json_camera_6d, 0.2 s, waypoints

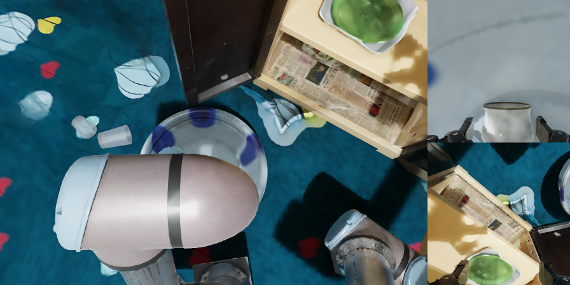R 463 -111 523, -10 -23 97, -99 15 -7, 87. L -79 213 1023, 12 55 83, -73 -52 45, 79. Camera 1101, 0 -25 -97
{"right": {"position": [0.463, -0.111, 0.523], "rotation": [0.134, 0.961, 0.241, -0.986, 0.154, -0.066], "gripper": 0.087}, "left": {"position": [-0.079, 0.213, 1.023], "rotation": [-0.675, 0.656, -0.337, -0.728, -0.518, 0.449], "gripper": 0.079}}

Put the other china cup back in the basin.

{"right": {"position": [0.463, -0.111, 0.523], "rotation": [0.134, 0.961, 0.241, -0.986, 0.154, -0.066], "gripper": 0.088}, "left": {"position": [-0.105, 0.186, 0.943], "rotation": [-0.714, 0.640, -0.284, -0.689, -0.572, 0.444], "gripper": 0.079}}
